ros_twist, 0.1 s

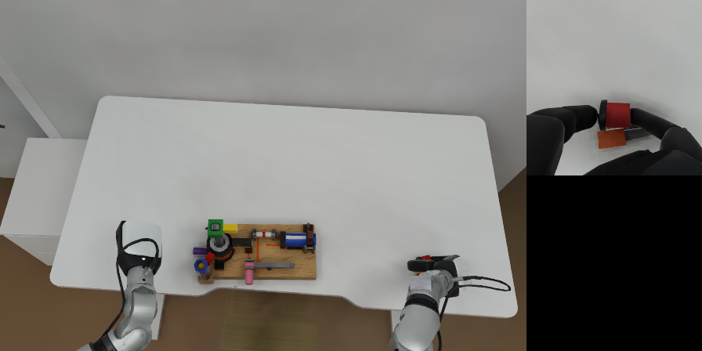R 332 -441 50, 44 25 -86, 27 -95 -13, 30, tips -11 89 192, -12 135 195, -17 98 120, -37 101 116, -58 103 121. L 336 249 169, 34 37 -86, 94 -18 30, 32, tips -6 80 199, -5 127 203, 5 92 124, 26 97 121, 46 101 126. Camera -3 -30 1193, 45 0 -89, 0 -100 0

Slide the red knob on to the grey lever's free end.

right_twist: {linear: {x: -0.005, y: -0.007, z: 0.006}, angular: {x: 0.00, y: 0.00, z: 0.00}}
right_gripper: {position: 0.000}
right_thumb: {thumb_x: 0.000, thumb_y: 0.000, thumb_z: 0.000}
right_index: {index_x: 0.000, index_y: 0.000, index_z: 0.000}
right_middle: {middle_x: 0.000, middle_y: 0.000, middle_z: 0.000}
right_ring: {ring_x: 0.000, ring_y: 0.000, ring_z: 0.000}
right_little: {little_x: 0.000, little_y: 0.000, little_z: 0.000}
left_twist: {linear: {x: 0.000, y: 0.000, z: 0.000}, angular: {x: 0.00, y: 0.00, z: 0.00}}
left_gripper: {position: 0.039}
left_thumb: {thumb_x: 0.000, thumb_y: 0.000, thumb_z: 0.000}
left_index: {index_x: 0.000, index_y: 0.000, index_z: 0.000}
left_middle: {middle_x: 0.000, middle_y: 0.000, middle_z: 0.000}
left_ring: {ring_x: 0.000, ring_y: 0.000, ring_z: 0.000}
left_little: {little_x: 0.000, little_y: 0.000, little_z: 0.000}
